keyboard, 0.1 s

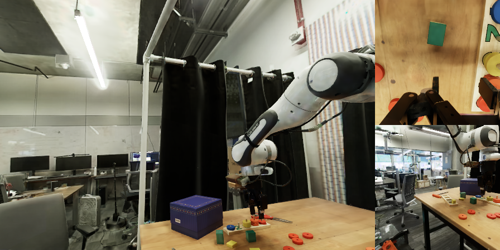R 284 287 835, 2 100 0, -26 1 97, 53. Camera 369, 1 -14 99, 100 5 0

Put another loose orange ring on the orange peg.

> d6 s13 x1
